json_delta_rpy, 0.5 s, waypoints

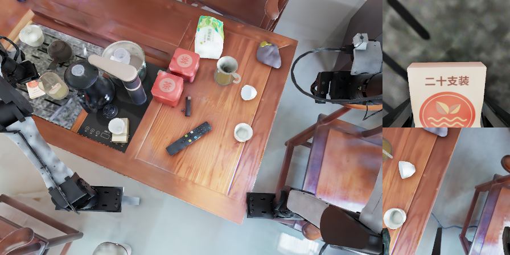R 273 -353 316, 47 0 -88, 2 -100 2, 98. L 433 629 -24, 13 6 -99, 47 -88 0, 58. Camera -6 -11 819, 31 0 -95, 4 -100 1

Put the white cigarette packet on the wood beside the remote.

{"left": {"position": {"x": -0.4, "y": -0.7, "z": -2.6}, "rotation": {"roll": -0.1, "pitch": 0.2, "yaw": 0.0}, "grip": 0.50}}
